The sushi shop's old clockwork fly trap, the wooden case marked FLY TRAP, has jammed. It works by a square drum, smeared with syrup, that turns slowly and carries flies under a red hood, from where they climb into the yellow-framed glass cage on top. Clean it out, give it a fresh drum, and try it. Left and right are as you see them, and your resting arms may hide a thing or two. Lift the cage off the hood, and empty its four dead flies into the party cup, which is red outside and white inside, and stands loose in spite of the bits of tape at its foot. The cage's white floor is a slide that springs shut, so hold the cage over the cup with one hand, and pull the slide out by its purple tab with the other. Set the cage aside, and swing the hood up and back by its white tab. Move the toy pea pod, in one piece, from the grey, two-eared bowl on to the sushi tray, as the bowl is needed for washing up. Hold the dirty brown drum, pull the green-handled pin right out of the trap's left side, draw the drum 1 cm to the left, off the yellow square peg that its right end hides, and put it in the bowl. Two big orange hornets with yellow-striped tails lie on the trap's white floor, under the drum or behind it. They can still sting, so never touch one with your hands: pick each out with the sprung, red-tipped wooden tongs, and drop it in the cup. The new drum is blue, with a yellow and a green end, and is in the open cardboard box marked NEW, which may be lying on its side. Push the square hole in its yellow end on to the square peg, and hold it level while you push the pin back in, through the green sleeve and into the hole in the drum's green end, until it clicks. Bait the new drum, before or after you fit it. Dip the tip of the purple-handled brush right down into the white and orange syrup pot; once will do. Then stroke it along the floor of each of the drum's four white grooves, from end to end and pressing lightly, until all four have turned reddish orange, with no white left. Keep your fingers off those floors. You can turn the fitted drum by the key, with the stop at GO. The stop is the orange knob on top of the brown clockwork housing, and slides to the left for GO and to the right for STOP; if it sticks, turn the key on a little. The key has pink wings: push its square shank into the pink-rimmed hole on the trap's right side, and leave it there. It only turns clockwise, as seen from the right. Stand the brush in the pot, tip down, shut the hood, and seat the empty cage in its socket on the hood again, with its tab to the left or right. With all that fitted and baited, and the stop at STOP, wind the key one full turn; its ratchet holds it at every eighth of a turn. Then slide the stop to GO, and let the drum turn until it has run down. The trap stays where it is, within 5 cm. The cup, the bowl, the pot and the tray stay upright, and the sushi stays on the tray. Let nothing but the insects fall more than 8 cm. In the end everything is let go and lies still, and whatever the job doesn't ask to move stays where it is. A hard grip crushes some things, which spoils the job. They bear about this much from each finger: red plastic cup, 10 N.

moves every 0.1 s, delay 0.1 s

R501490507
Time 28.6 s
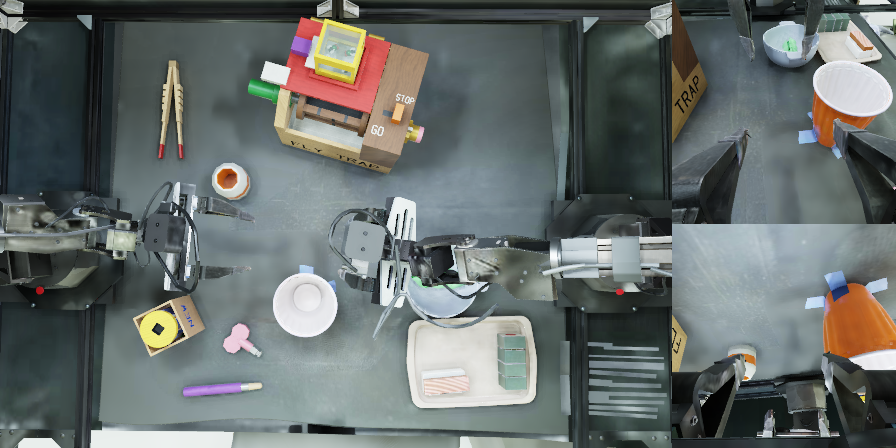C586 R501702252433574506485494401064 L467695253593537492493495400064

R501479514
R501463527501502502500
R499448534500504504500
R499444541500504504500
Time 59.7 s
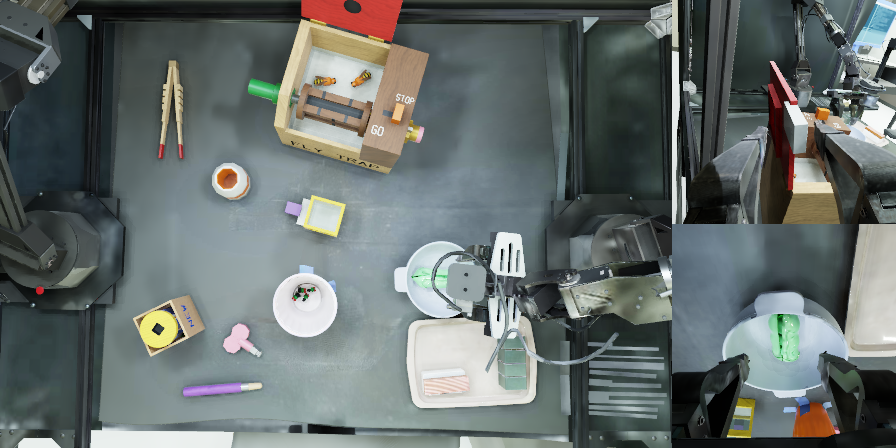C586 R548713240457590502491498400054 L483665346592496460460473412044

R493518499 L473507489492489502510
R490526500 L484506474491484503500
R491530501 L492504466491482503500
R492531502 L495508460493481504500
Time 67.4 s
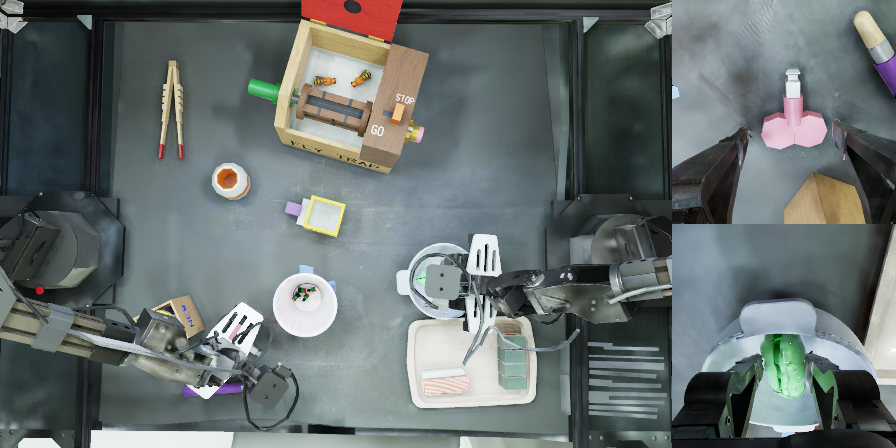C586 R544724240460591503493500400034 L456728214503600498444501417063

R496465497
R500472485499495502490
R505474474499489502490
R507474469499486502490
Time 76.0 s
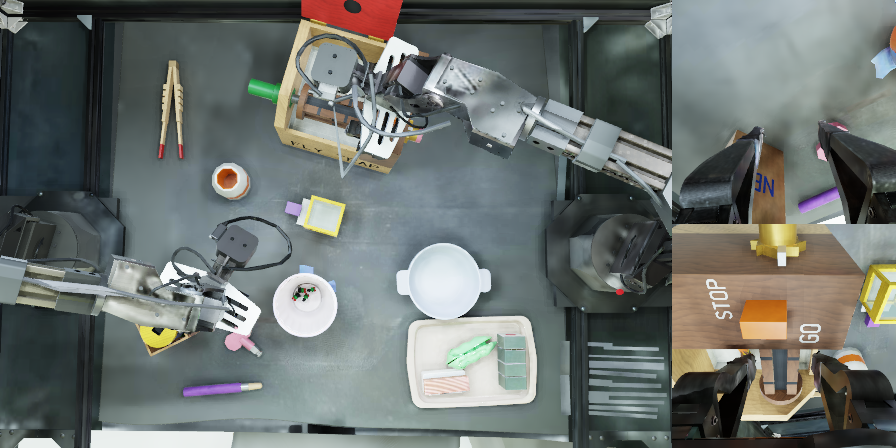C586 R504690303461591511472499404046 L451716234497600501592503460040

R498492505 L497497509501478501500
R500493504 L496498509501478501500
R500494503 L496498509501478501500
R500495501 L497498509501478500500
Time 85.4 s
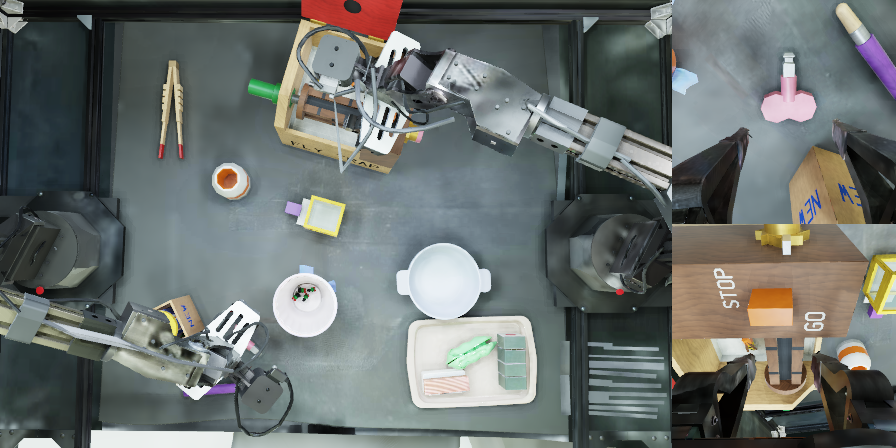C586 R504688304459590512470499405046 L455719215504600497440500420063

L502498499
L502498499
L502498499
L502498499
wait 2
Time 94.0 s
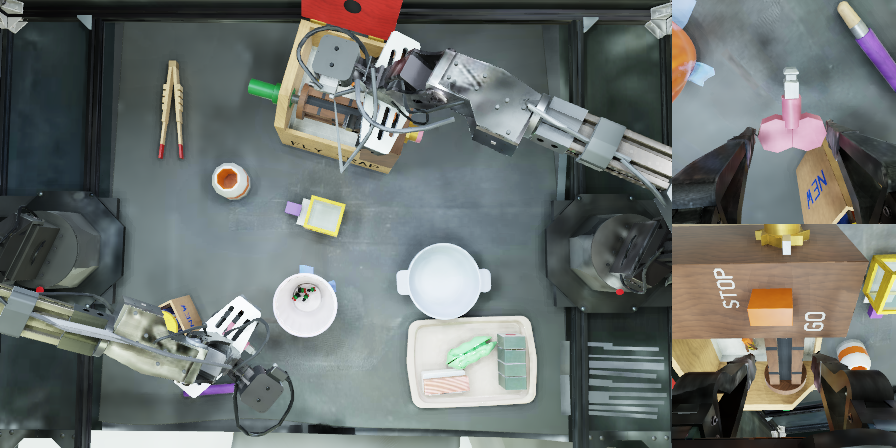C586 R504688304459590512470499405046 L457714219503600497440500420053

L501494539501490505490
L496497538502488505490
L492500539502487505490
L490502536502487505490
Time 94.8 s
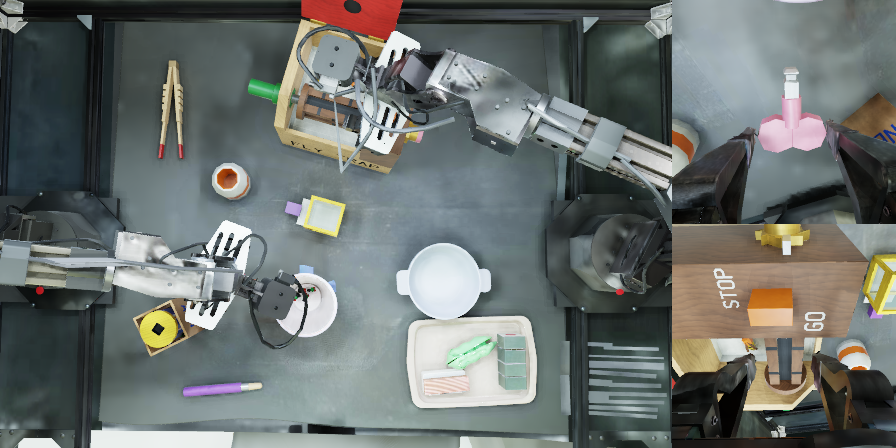C586 R504688304459590512470499405046 L453712244493600501467499405053

L478511532504483507490
L482509523505466506490
L488506513505451503490
L492505503506444501490
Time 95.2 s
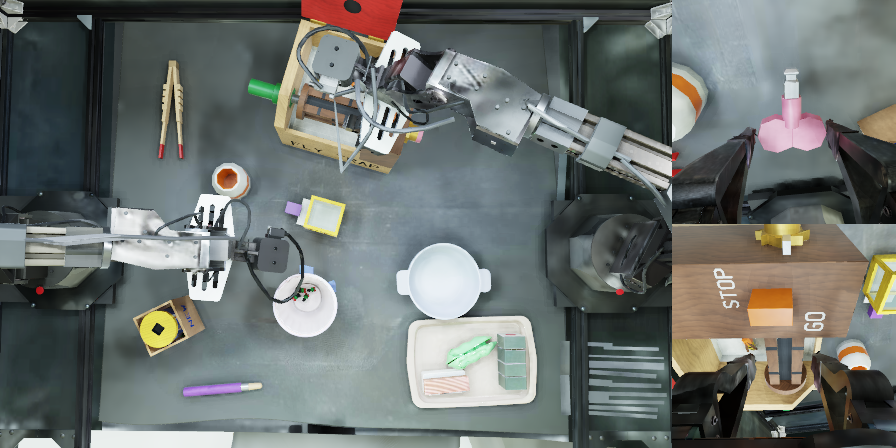C586 R504688304459590512470499405046 L448714253488599503500503400053

L494504502506443501490
L495504502506443501490
L494504502506443501490
L494504502506443500490
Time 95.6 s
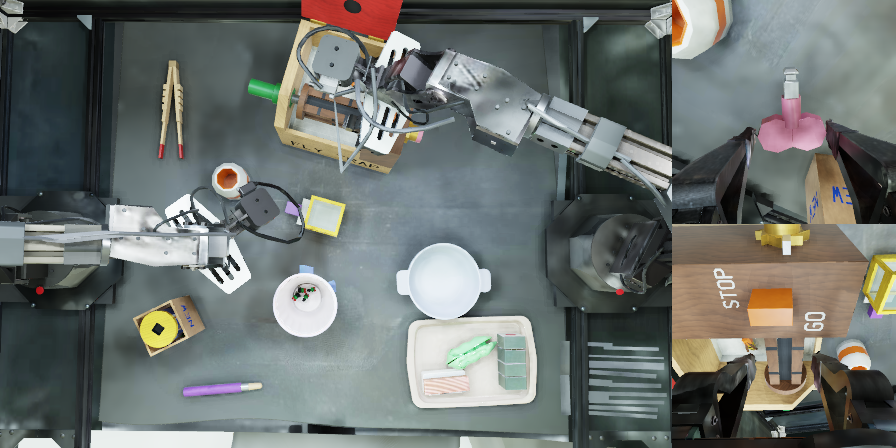C586 R504688304459590512470499405046 L448714253488599503574511434053

L494504502506443500490
L493505502505443501490
L494505502505443501490
L493505502506442501490
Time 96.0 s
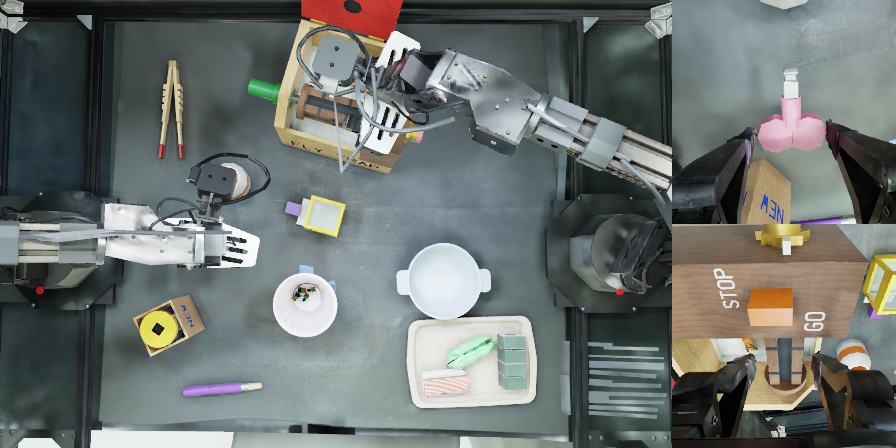C586 R504688304459590512470499405046 L449714253489599502599511502053

L493505501506443501490
L493505501506443501490
L493506500506444501490
L493506500506444501490
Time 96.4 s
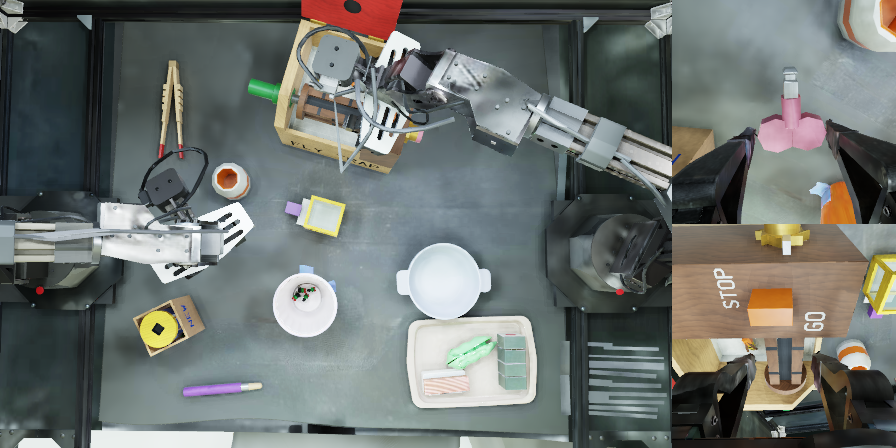C586 R504688304459590512470499405046 L449713254490599502571505571053

L493505500505444501490
L492516500503466502490
L493525499501487503490
L492524499500498504490
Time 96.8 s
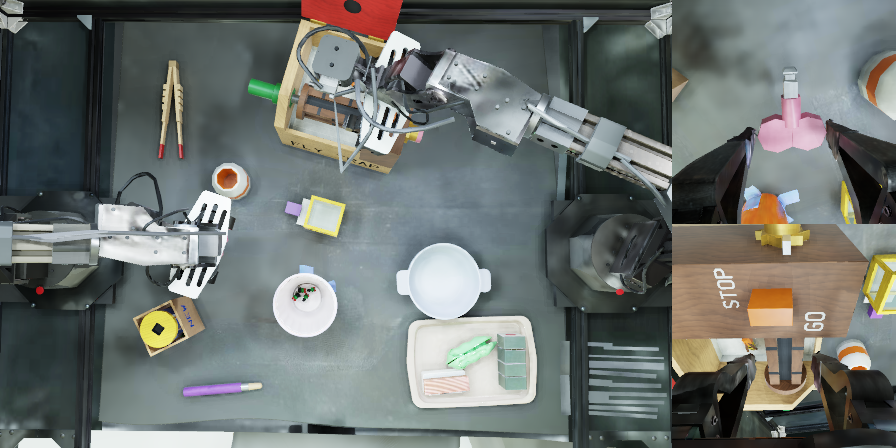C586 R504688304459590512470499405046 L450716254492600503530500595053

L491525499500500505490
L491525499500500504490
L492525499500500504490
L491522499500500504490
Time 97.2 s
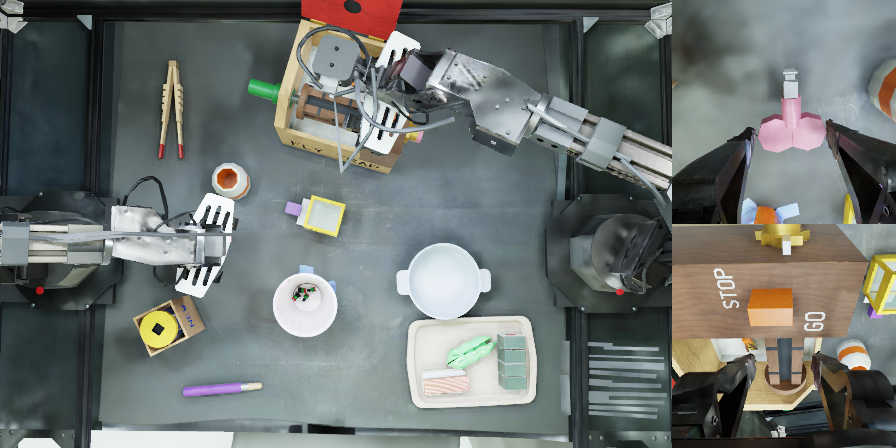C586 R504688304459590512470499405046 L450721254492600503529500596053

L490519499500501505490
L490518499500501504490
L490517499500501504490
L490517500500501504490
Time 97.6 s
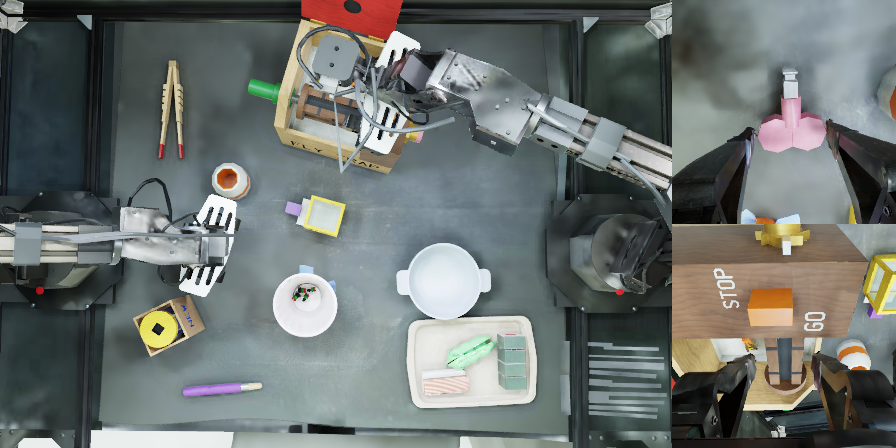C586 R504688304459590512470499405046 L450725254492600502529500596053

L490517500500501505490
L490515500500501505490
L490512499501501505490
L489510499501501505490
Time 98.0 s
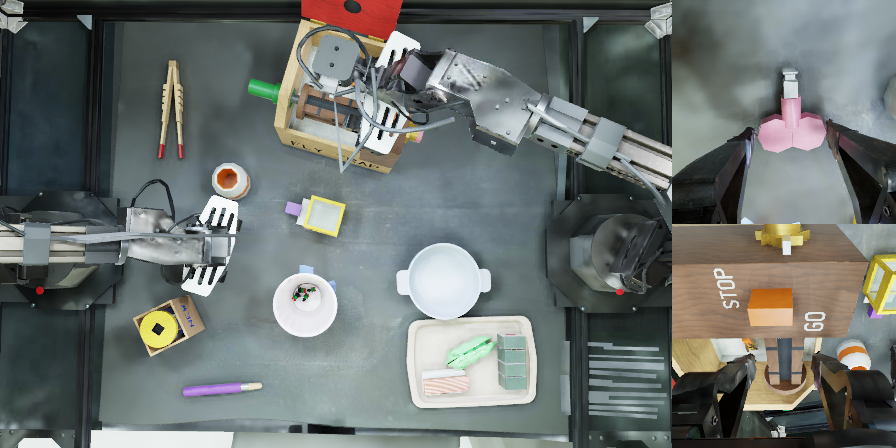C586 R504688304459590512470499405046 L450727254492600503529500596053

L489509500500500504490
L490508499500500504490
L490508499500500504490
L492506499500501504490
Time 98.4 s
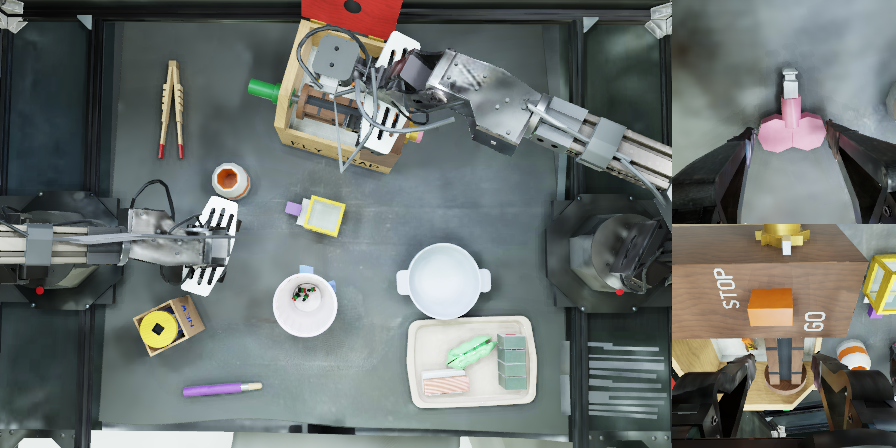C586 R504688304459590512470499405046 L449728254490599503529500596053

L495503500
L497502500
hold
hold
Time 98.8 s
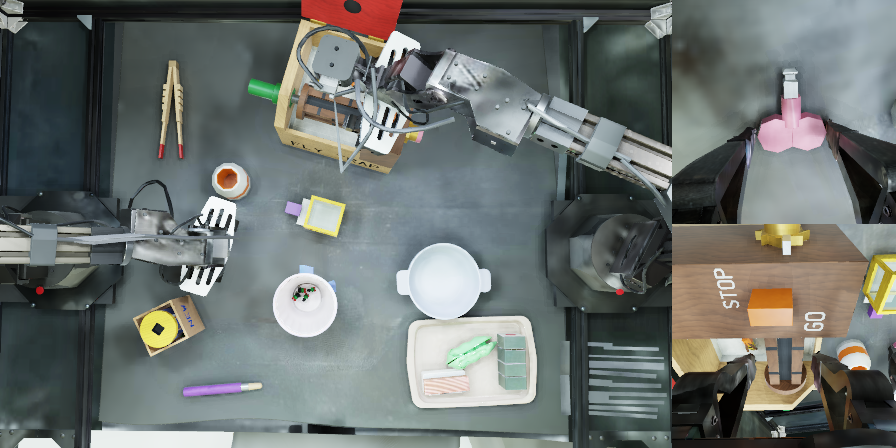C586 R504688304459590512470499405046 L447729254488599503529501596053

hold
hold
L501499500500500499514
L500500500500500500512
L500500500500500500509
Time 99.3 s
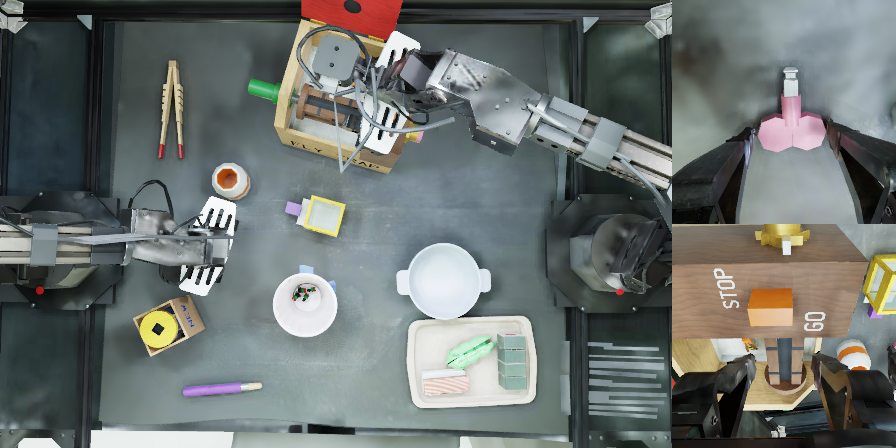C586 R504688304459590512470499405046 L447729254488599503530501595058

hold
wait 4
L500487500
L500474500
L503457502501502498500
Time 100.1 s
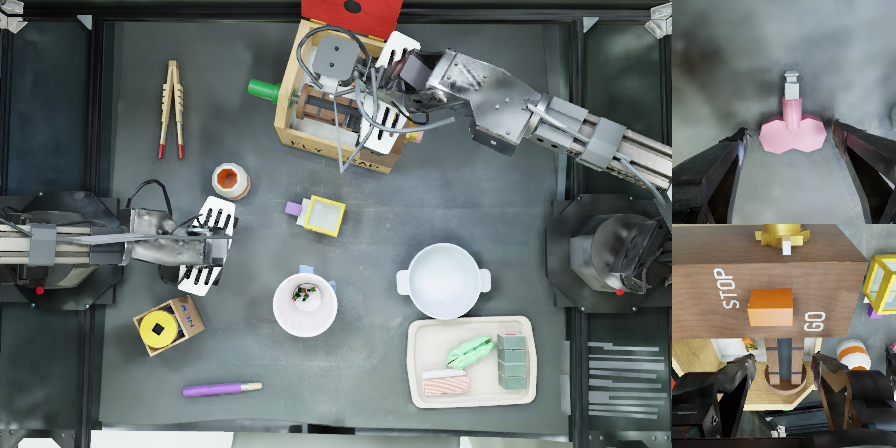C586 R504688304459590512470499405046 L446727254486599503530501595063

L505447503502504497500
L506439509506510496500
L506434514510515495500
L507435517512517494500
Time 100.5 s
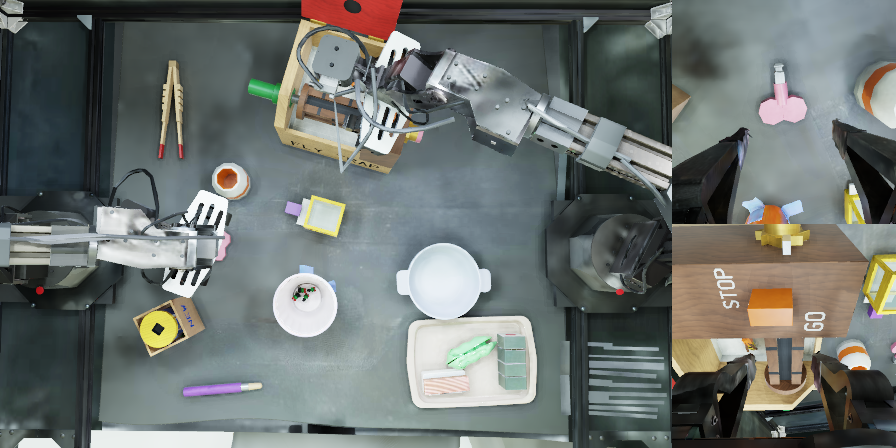C586 R504688304459590512470499405046 L447711256488599508537497593063

L507439518513518494500
L507444519513519495500
L507447519514519494500
L506451519514518494500
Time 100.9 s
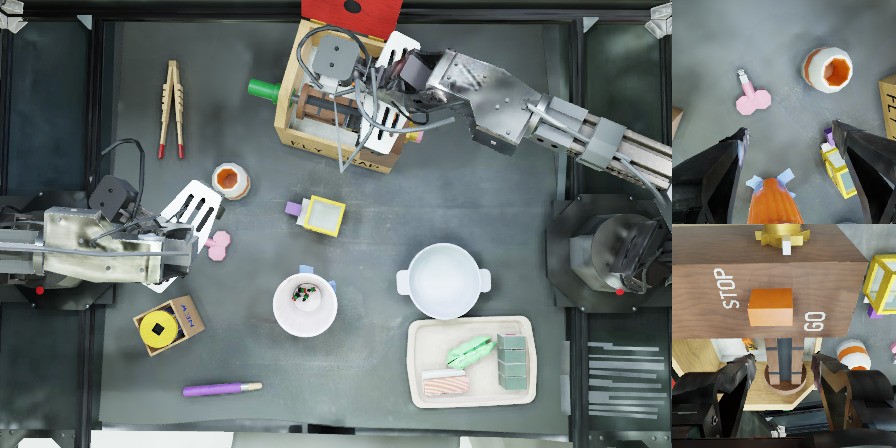C586 R504688304459590512470499405046 L448690263497597526559481578063

L507452519513519494500
L507455519513519494500
L507456519513519494500
L507459519514519494500
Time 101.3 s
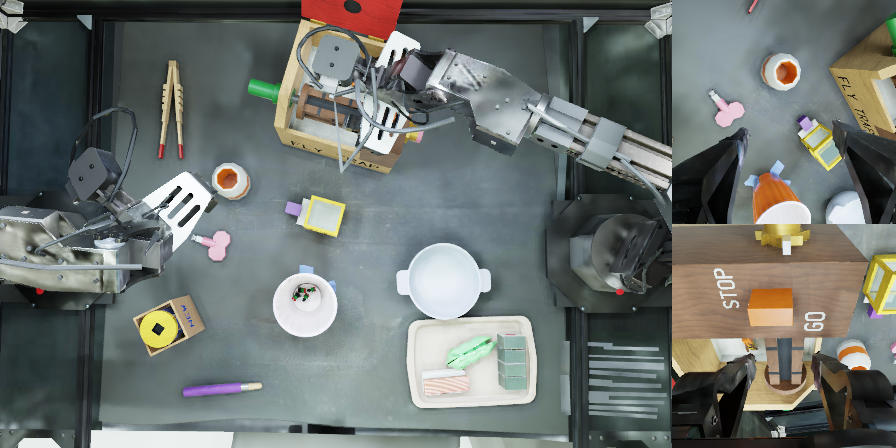C586 R504688304459590512470499405046 L450676269509592538575468558063

L507461519514518494500
L508463519513519493500
L507465519513519493500
L508467520513518493500
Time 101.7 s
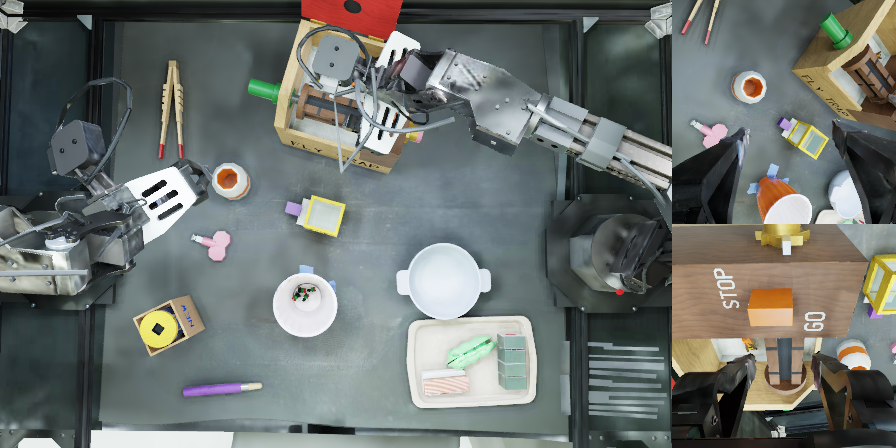C586 R504688304459590512470499405046 L451667273522586546584459536063

L506470522514517494500
L505474522514518494500
L505478521514518494500
L505481522514518494500
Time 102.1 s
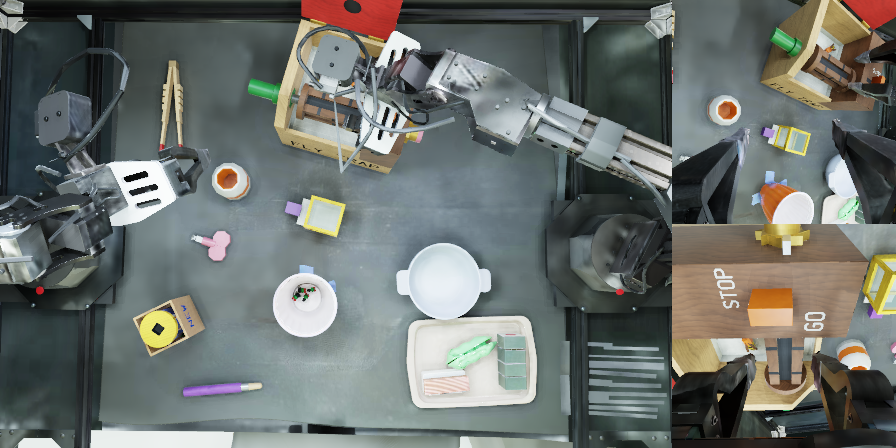C586 R504688304459590512470499405046 L453658279539577550587451509063

L505484521514518495500
L505487521513518495500
L505490520513518495500
L505493520512517494500
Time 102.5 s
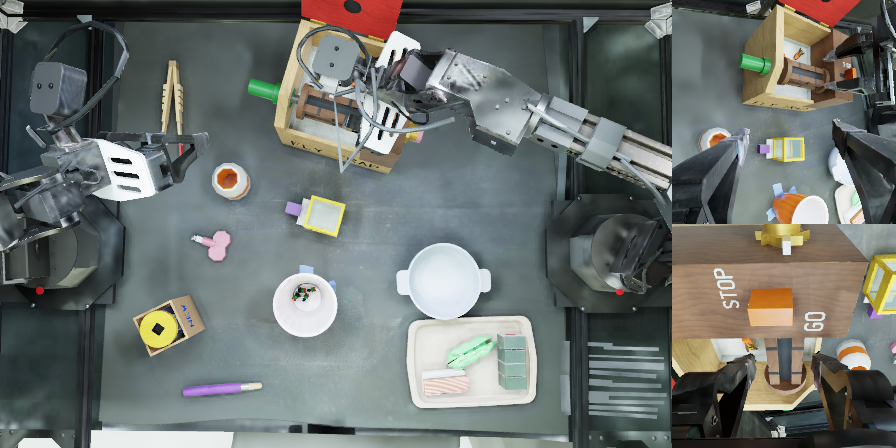C586 R504688304459590512470499405046 L454654285554568550583448480063

L505493519512517494500
L506496519512518494500
L505499519512518494500
L505501519512517493500
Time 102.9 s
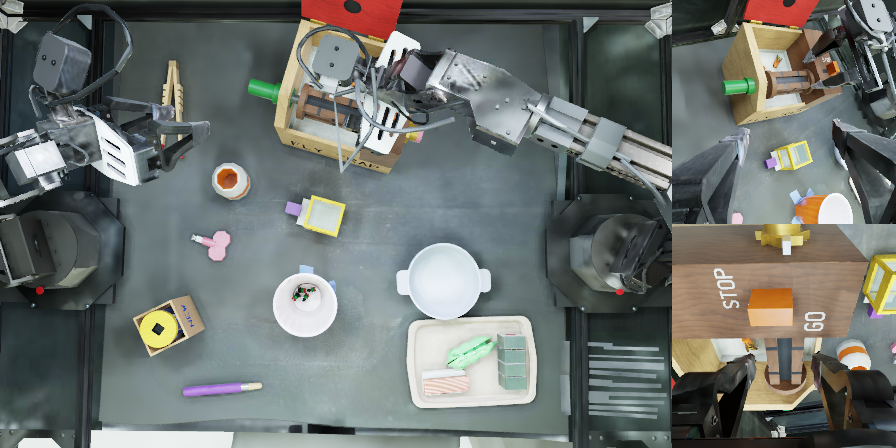C586 R504688304459590512470499405046 L455654291569559543573450453063

L505502520511516492500
L505504519510516492500
L505507521509515492500
L505510521508515492500
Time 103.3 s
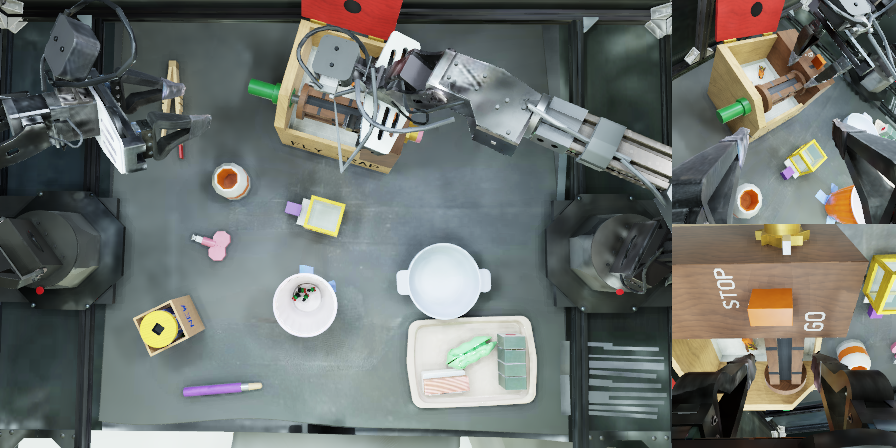C586 R504688304459590512470499405046 L457657297582548531552458425063

L505513520507515492500
L505516520507516492500
L504518519508516493500
L504521519508516494500
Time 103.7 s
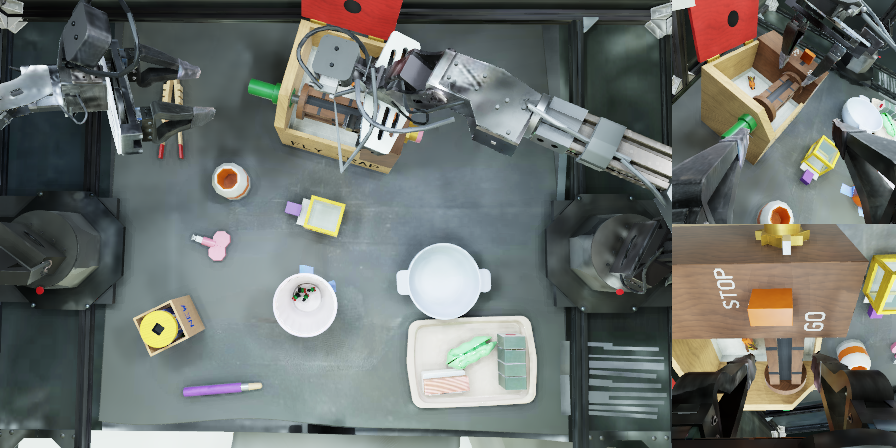C586 R504688304459590512470499405046 L458663301590540518533465412063

L503522520509516494500
L503526519509517494500
L503528519509517494500
L503528520510517494500
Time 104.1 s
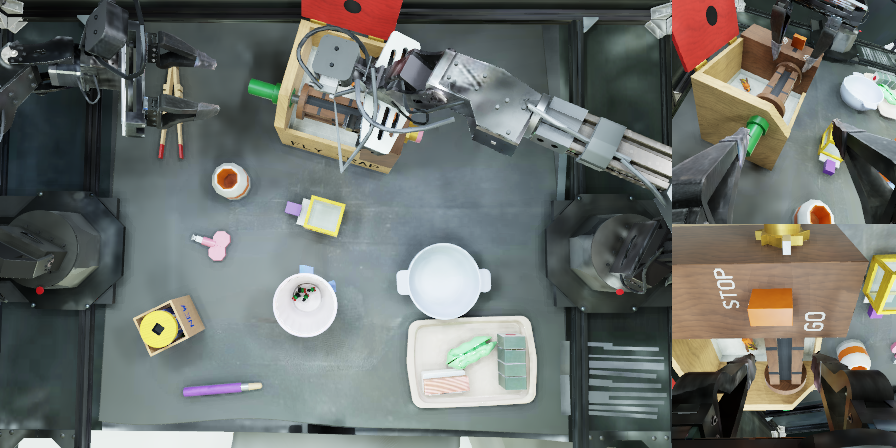C586 R504688304459590512470499405046 L459673306594534501510475404063

L503530521511517494500
L502517517507511495500
L502516515506509496500
L502518514507509496500
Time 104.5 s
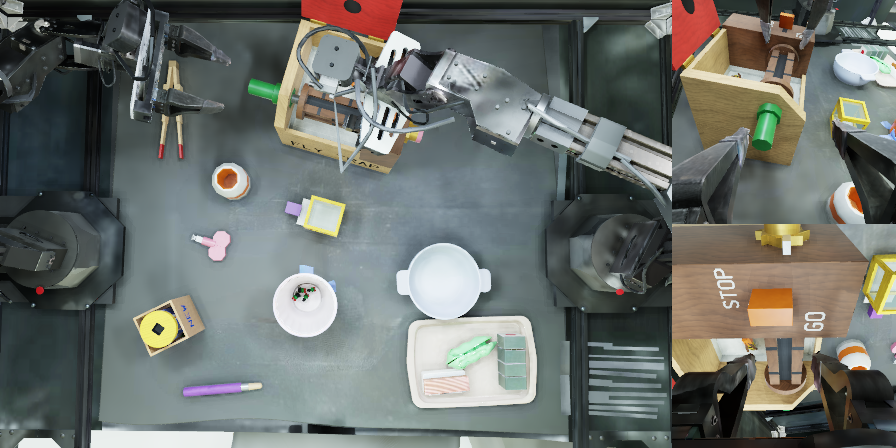C586 R504688304459590512470499405046 L460683310594530486490485402063

L501521514507509497500
L501516512506507497500
L500512511505505498500
L500509509504504498500
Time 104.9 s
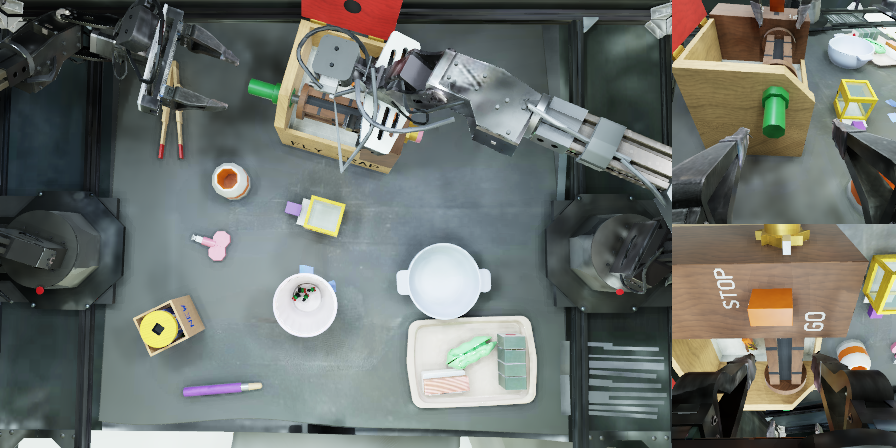C586 R504688304459590512470499405046 L460691313593528477478492403063

L500507509503503498500
L500505508503502498500
L500504508503502498500
L500503508503502498500
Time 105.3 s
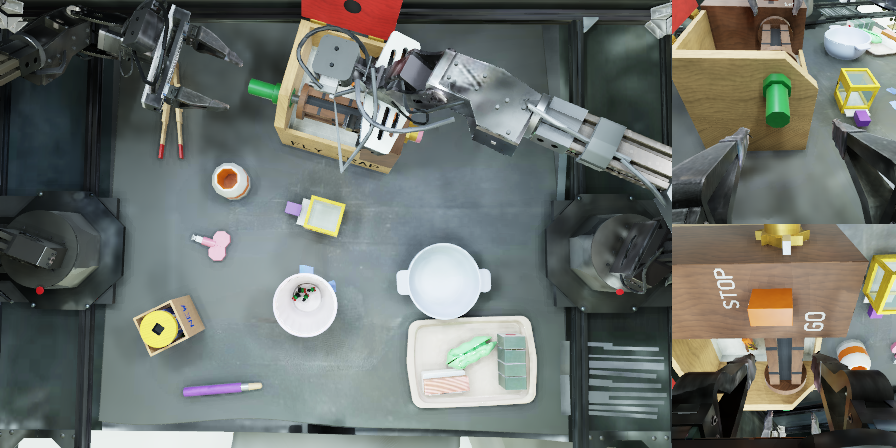C586 R504688304459590512470499405046 L460695314592528473474495404063

L500503508503501498500
L500502508503501498500
L500500508
L500497507
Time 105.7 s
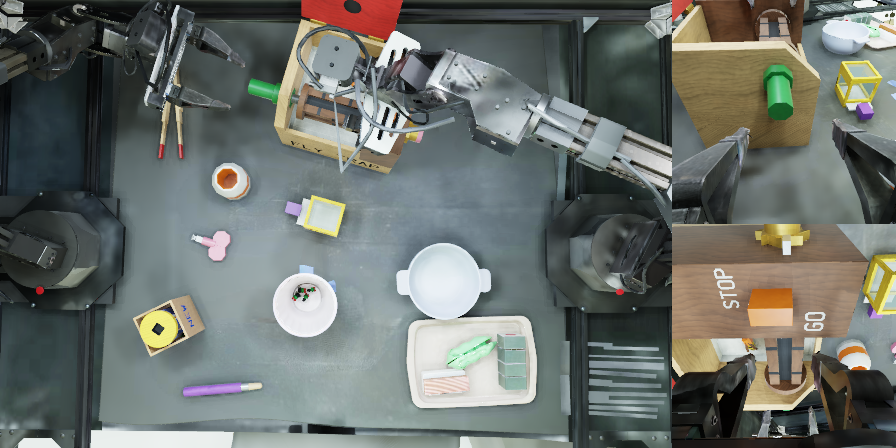C586 R504688304459590512470499405046 L460698314592527471471497404063

L500496506
L499495506
L499495506
L500496505
L500497503
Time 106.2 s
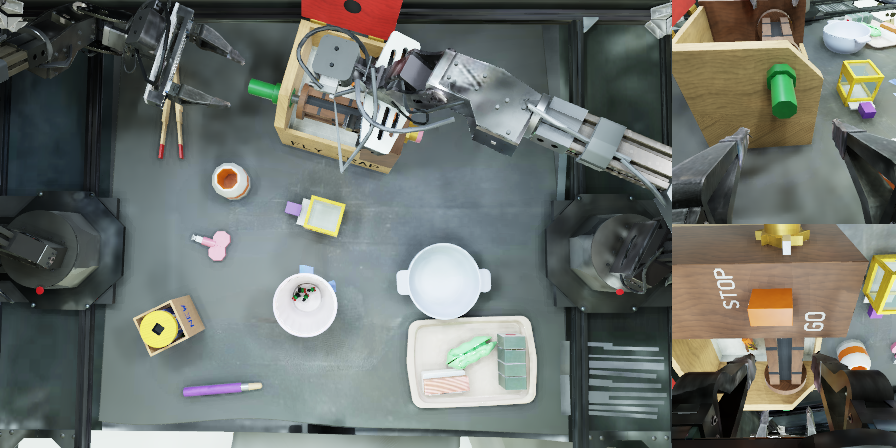C586 R504688304459590512470499405046 L460697316592527472471498404063

L500498501
hold
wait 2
R500500500500500500518 L512500497500500500477
R500499500500500500518 L523501495500500500476
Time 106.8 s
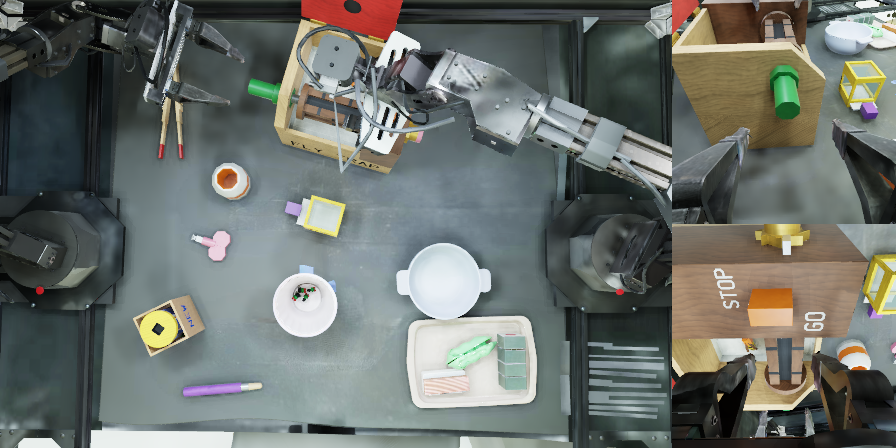C586 R504688304459590512470499405053 L460697317593526473472498404054

R495508502500500500511 L532502491500500500486
R491516502 L535504489
R491517502 L524504492
R491519502 L512504495
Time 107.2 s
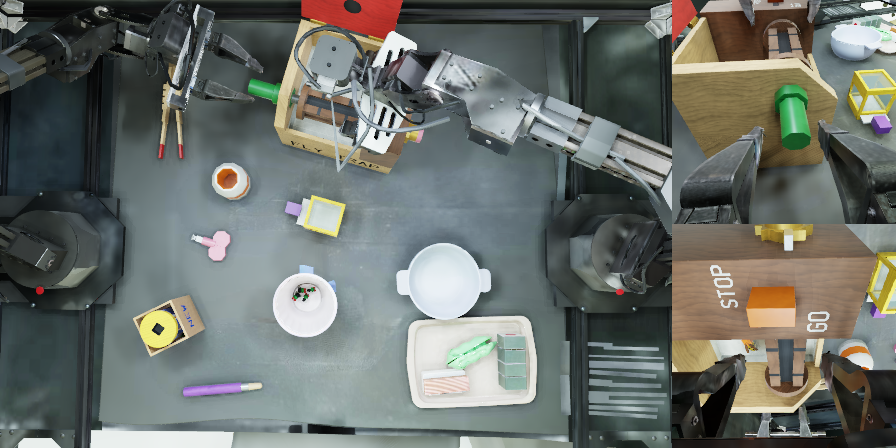C586 R503690305459590512470499405064 L469697314593526473472500404040

R490519502 L504503499
R490520501 L502503499
R492514500 L502502498
R492511499 L502502498
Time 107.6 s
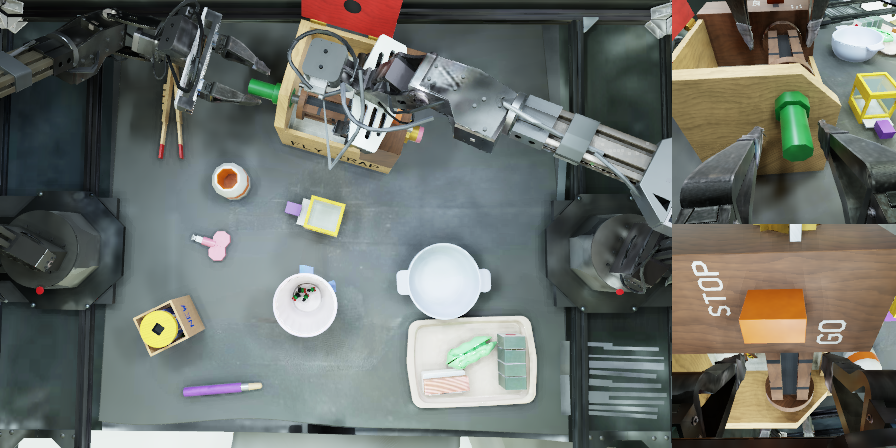C586 R500696306459590512470499405064 L471697314593526473472500404040

R492510499 L502502499
R492510498 L501502499
R492509499 L501500498
R492509498
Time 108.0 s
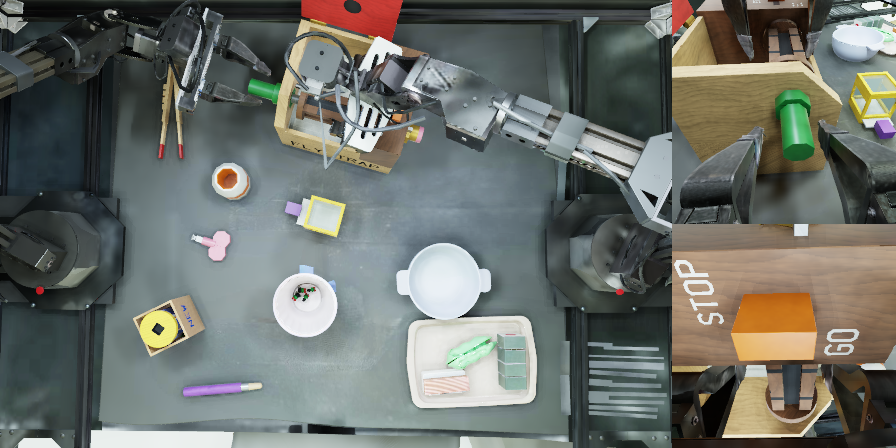C586 R499699307459591512469499405064 L471698314592527473472499404040

R491508498
R492507497
R493504498
R494502498
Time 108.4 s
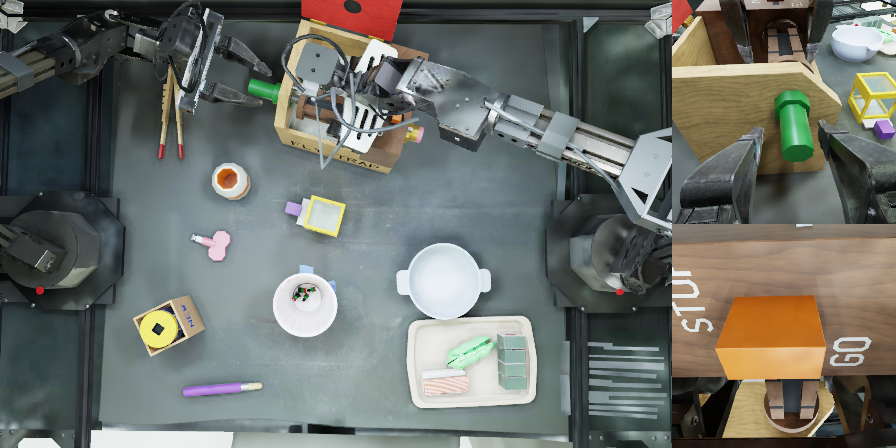C586 R498701307460591512470499405064 L471698314592527473472499404040

R494500497
R495500497
R495501497
R495501497
R496501497
R498499498
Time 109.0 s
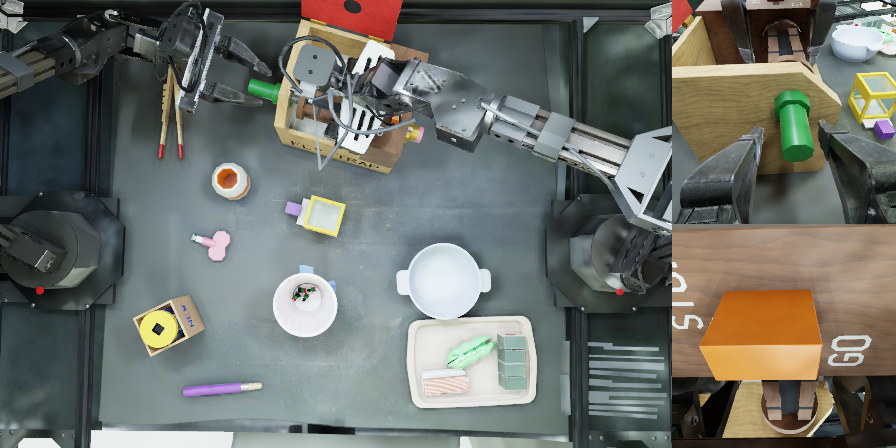C586 R497701307459591512470499405064 L471698314592527473472499404040

hold
hold
hold
R500500500500500500460 L500500500500501500467
R500500500500500500460 L500500500500500500467
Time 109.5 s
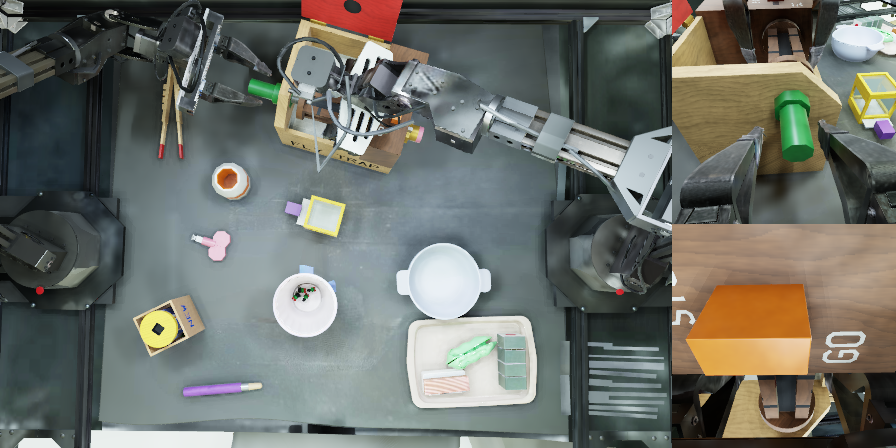C586 R497701306459590512470499405058 L471698314592527473472499404034

R500500500500500500469 L500500500500500500480
R501500503500500500483 L500500501500500500487
R501500502500500500483 L500500501500500500487
R501500502500500499483 L500500501500500500487
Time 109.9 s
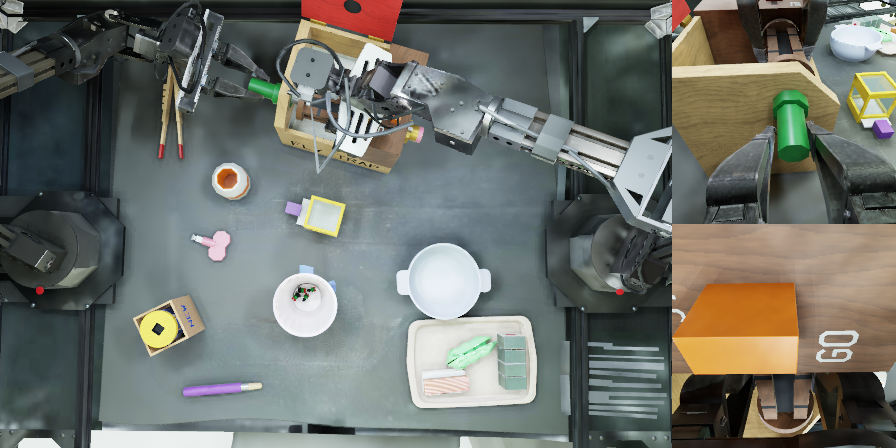C586 R497701306459590512470499404038 L471698313592527472472498404021

R501500502
hold
hold
R501501501
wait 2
L496500501
L492500503
L487500504
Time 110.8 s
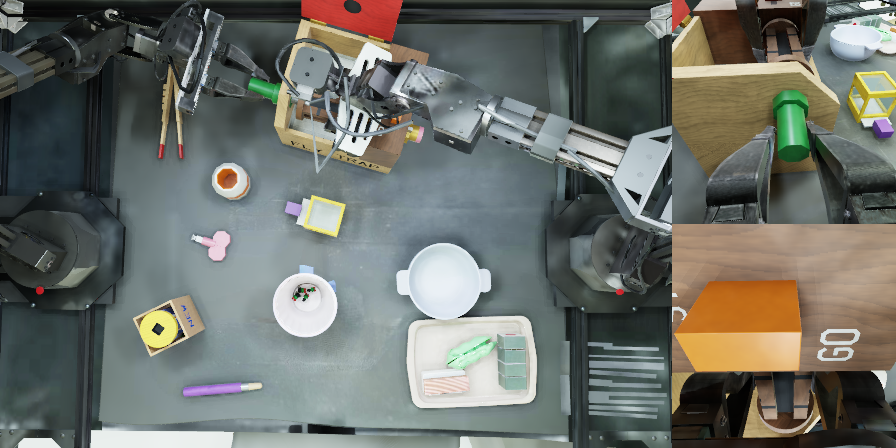C586 R497701306459591511470499404038 L471698313592527472471499404021

L484500505
L480500506
L478500506
L481500505
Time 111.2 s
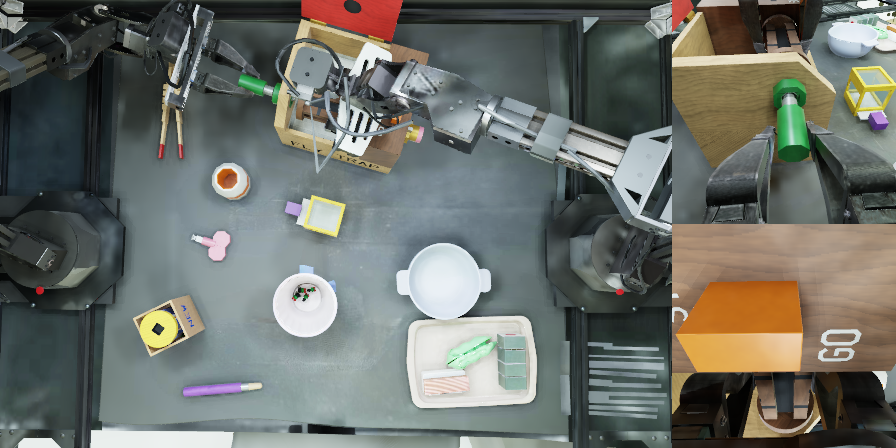C586 R497701306460591511470499404038 L467698315592527471471498404021

R498500500 L483500504
R498500501 L484500503
R497500502 L485500503
R497500501 L487500502
